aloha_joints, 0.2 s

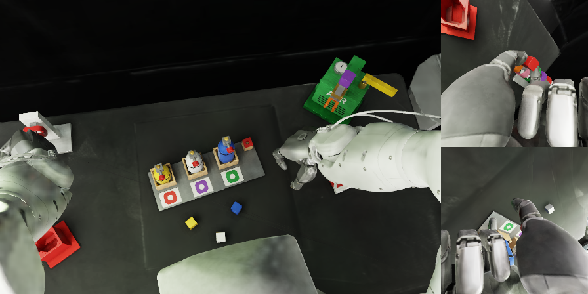R joints 139 -19 -83 108 -49 -14 1, 388 -186 100, -28 0 -96, -95 -14 28, 40, tips -55 -70 201, -51 -118 200, -27 -76 100, -7 -79 93, 14 -82 85. L joints 146 -9 -100 103 -62 -6 -23, 481 403 187, -1 71 -71, 100 0 -1, 13, tips -42 84 192, -42 105 192, -26 77 98, -6 78 94, 16 80 88. Camera 170 25 1028, 32 -6 -94, -18 -98 0
[2.543, -0.157, -1.737, 1.789, -1.086, -0.106, -0.399, 0.13, -0.042, 0.084, 0.192, -0.042, 0.105, 0.192, -0.026, 0.077, 0.098, -0.006, 0.078, 0.094, 0.016, 0.080, 0.088, 2.429, -0.333, -1.453, 1.880, -0.854, -0.245, 0.024, 0.42, -0.055, -0.070, 0.201, -0.051, -0.118, 0.200, -0.027, -0.076, 0.100, -0.007, -0.079, 0.093, 0.014, -0.082, 0.085]

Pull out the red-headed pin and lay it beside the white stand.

[2.580, -0.153, -1.743, 1.799, -1.086, -0.091, -0.375, 0.00, -0.042, 0.084, 0.192, -0.042, 0.105, 0.192, -0.026, 0.077, 0.099, -0.006, 0.078, 0.094, 0.016, 0.080, 0.088, 2.429, -0.333, -1.453, 1.880, -0.854, -0.245, 0.024, 0.45, -0.055, -0.070, 0.201, -0.051, -0.118, 0.200, -0.027, -0.076, 0.100, -0.007, -0.079, 0.093, 0.014, -0.082, 0.085]
